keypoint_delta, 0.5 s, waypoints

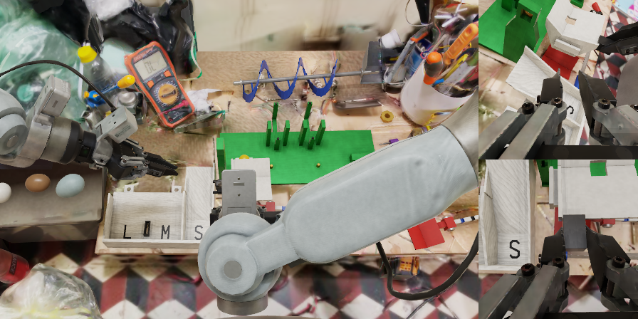R -5 720 256, -1 87 50, 100 0 2, 18. L -123 673 310, 78 63 2, 32 -36 -87, 15. Camera 844, -1 90 44, 100 1 0

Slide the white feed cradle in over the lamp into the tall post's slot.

R494529506519500500483500499 L499500500502498496499502504
